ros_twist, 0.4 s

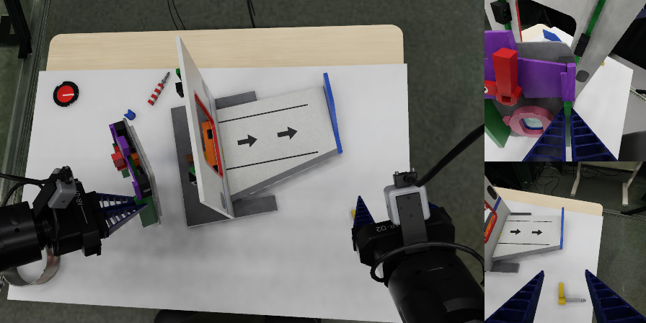R 244 -319 201, 72 19 -66, 26 -97 0, 58. L 230 56 174, 34 -80 -49, -83 -50 25, 8. Camera 155 -203 856, 21 13 -97, 3 -99 -13

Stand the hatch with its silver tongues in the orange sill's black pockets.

right_twist: {linear: {x: 0.000, y: 0.000, z: 0.000}, angular: {x: 0.00, y: 0.00, z: 0.00}}
right_gripper: {position: 0.058}
left_twist: {linear: {x: 0.057, y: -0.033, z: 0.044}, angular: {x: -0.52, y: -0.55, z: -0.38}}
left_gripper: {position: 0.000}
